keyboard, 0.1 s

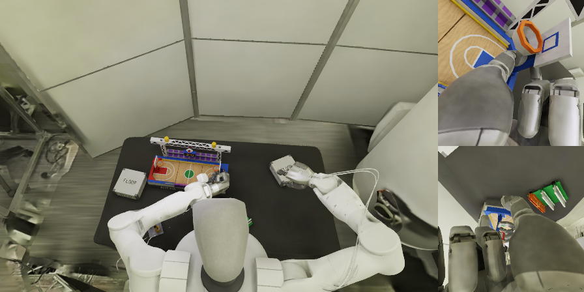R 325 1101 530, -23 91 34, 53 41 -74, 34, tips -51 -69 198, -47 -110 198, -28 -73 99, -8 -77 94, 10 -84 84. L 35 1182 600, 14 18 97, 99 1 -15, 12, tips -46 82 191, -45 102 189, -28 77 99, -7 79 94, 11 85 83. Camera 1320, 2 84 54, 100 -2 0

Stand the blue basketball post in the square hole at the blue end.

R> z2 L> f2 x12
